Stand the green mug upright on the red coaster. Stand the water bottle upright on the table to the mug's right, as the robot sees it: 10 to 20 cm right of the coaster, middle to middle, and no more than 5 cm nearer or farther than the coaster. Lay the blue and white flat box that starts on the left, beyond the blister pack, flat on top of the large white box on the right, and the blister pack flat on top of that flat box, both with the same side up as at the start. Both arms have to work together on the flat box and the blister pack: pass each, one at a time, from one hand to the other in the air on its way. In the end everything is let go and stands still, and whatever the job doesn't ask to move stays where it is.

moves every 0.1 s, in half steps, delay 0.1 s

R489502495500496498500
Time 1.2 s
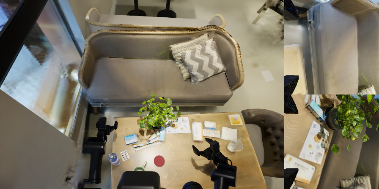C561 R595827333465560572590501543106e582773210 L428830379507562578599502489105e422785248

R477504491500494498500
R449510483497486496495
R428516476495480495495
R398522466495470493489
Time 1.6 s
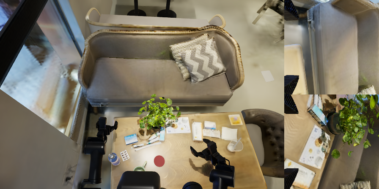C561 R586829330461562568586500550103e582773208 L428830379507562578599502489105e422785248

R381524461495466491491
R368526454495462491487
R364526455495462491490e519482491
R364526453492462489487
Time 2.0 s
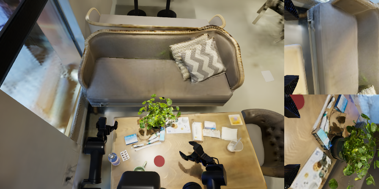C561 R562834323450568554571496570090e584770206 L428830379507562578599502489105e422785248

R362528451492460489491
R360526454495460491487
R362524455495460491491
R362522455493462491487
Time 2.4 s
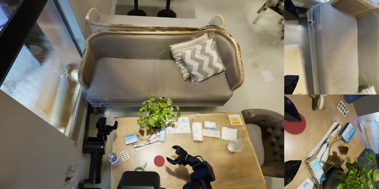C561 R536840313444575536549495587076e587770210 L428830379507562578599502489105e422785248

R362522455493462491491
R360522456495460491487
R362520457495460491491
R367522459495462493487
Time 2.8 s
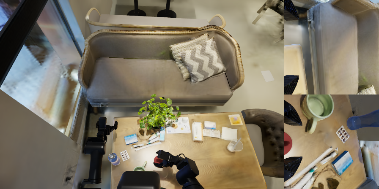C561 R510845304443581517524496597062e585775221 L428830379507562578599502489105e422785248

R371524460495464493491
R384528464495468493489
R394532469495470493493
R428538478497480494494
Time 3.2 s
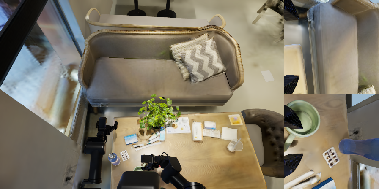C561 R487851297446584501502499600050e577781233 L428830379507562578599502489105e422785248

R452540487499486496500
R481534493500494498500
R492522499
R500512500
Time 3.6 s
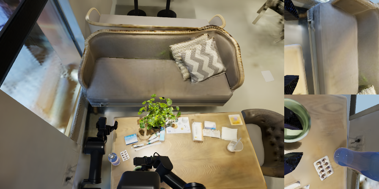C561 R482857295447585498496500600048e572784237 L428830379507562578599502489105e422785248

R498504500
hold
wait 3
R500504500
R500506500
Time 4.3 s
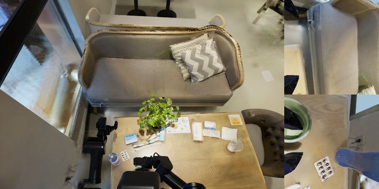C561 R481858295447585498496500600048e572784237 L428830379507562578599502489105e422785248

R502516498
R502522498
R505530495498500500495
R505536495498500500495
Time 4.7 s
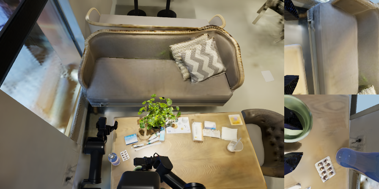C561 R482862295447585498496500600047e571784237 L428830379507562578599502489105e422785248

R507534495500500498495
R505528495
R501518496
R501514496
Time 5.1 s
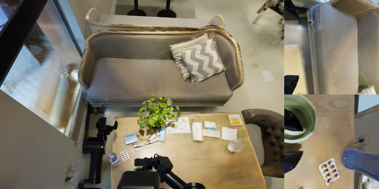C561 R483867295448585498496500600042e571784237 L428830379507562578599502489105e422785248

R499506496498500502460
R500502498498500500460
R500502500500500500469
R500502498500500500487
